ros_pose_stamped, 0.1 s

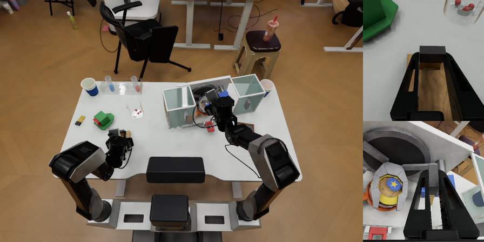R 440 -185 213, 96 5 -28, 19 -86 47, 10. L 332 259 56, 92 12 -37, 14 -99 1, 25. Camera -93 -26 896, 51 -1 -86, 0 -100 1
right_pose: {position: {x: 0.4398, y: -0.1847, z: 0.2129}, orientation: {x: 0.768, y: 0.226, z: 0.583, w: 0.137}}
right_gripper: {position: 0.0098}
left_pose: {position: {x: 0.3320, y: 0.2586, z: 0.0563}, orientation: {x: -0.826, y: -0.059, z: -0.559, w: 0.034}}
left_gripper: {position: 0.0254}

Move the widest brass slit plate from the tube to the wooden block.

right_pose: {position: {x: 0.4398, y: -0.1849, z: 0.2130}, orientation: {x: 0.768, y: 0.226, z: 0.583, w: 0.137}}
right_gripper: {position: 0.0000}
left_pose: {position: {x: 0.3329, y: 0.2575, z: 0.0580}, orientation: {x: -0.824, y: -0.058, z: -0.562, w: 0.032}}
left_gripper: {position: 0.0136}
